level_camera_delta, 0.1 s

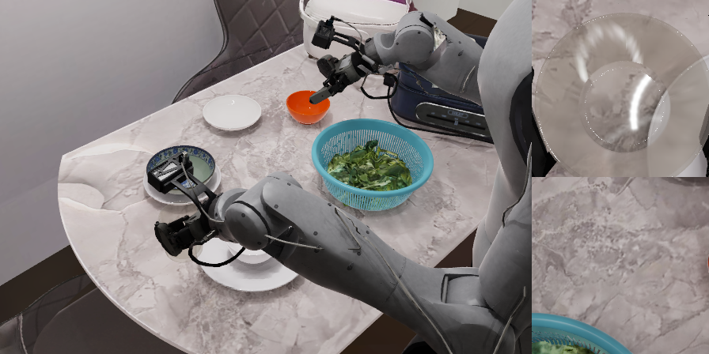R 109 681 1084, -79 59 18, 22 0 97, 121. L -143 709 683, -60 63 50, 64 0 77, 79. Camera 875, 0 66 75, 100 0 0

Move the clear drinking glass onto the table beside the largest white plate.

L480551485499495500480
